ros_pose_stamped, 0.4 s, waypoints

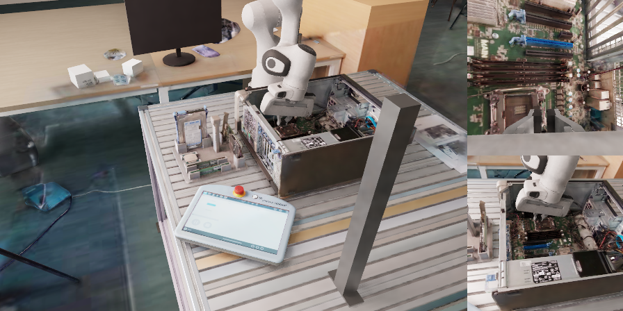R 319 149 70, 16 -18 -97, 61 -75 24, 5. Camera 1487 402 812, -74 -28 -60, -36 93 0
pose: {position: {x: 0.3189, y: 0.1494, z: 0.0704}, orientation: {x: 0.935, y: 0.333, z: 0.044, w: 0.112}}
gripper: {position: 0.0055}

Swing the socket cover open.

pose: {position: {x: 0.3150, y: 0.1486, z: 0.0712}, orientation: {x: 0.936, y: 0.332, z: 0.043, w: 0.109}}
gripper: {position: 0.0093}
